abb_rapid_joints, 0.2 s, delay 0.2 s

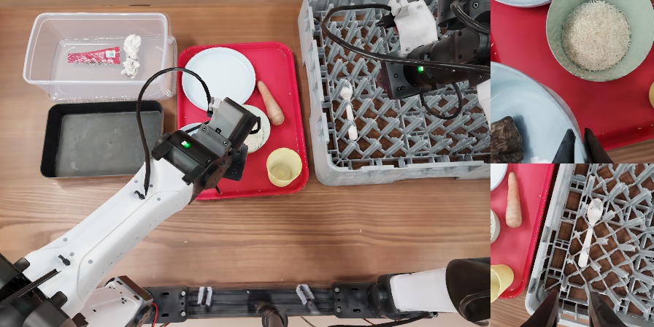R joints 4 94 106 -78 -6 -12, 364 -215 284, 39 11 -91, 28 -96 0, 20. L joints -39 87 63 -45 -11 -21, 288 70 134, 39 -8 -92, -25 -97 -3, 7. Camera 63 31 783, 30 -1 -95, -2 -100 0
T_ROB_R: MoveAbsJ [4.1,94.1,106.2,-78.1,-5.7,-12.0], vmax, fine, tool0;
T_ROB_R: g_MoveTo 19.5;
T_ROB_L: MoveAbsJ [-39.3,87.3,63.2,-45.5,-11.3,-20.9], vmax, fine, tool0;
T_ROB_L: g_MoveTo 6.6;

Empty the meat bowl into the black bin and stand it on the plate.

T_ROB_R: g_MoveTo 19.7;
T_ROB_L: MoveAbsJ [-21.5,84.7,65.3,-46.4,2.2,-19.5], vmax, fine, tool0;
T_ROB_L: g_MoveTo 0.0;
